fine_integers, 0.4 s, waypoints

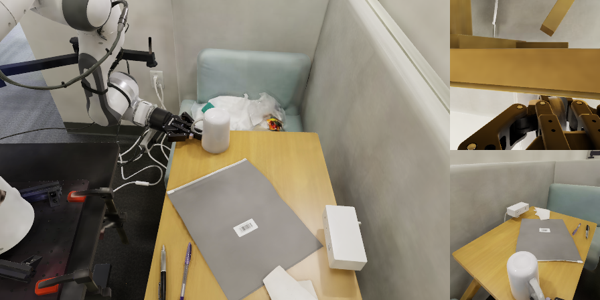R 409 382 26, 90 -39 -18, 40 92 0, 18. Camera 435 -380 713, 5 70 -71, 100 -8 0
40933,38155,2581,3562,17204,-3030,1811

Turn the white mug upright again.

40335,38605,2298,3614,17179,-3039,3992
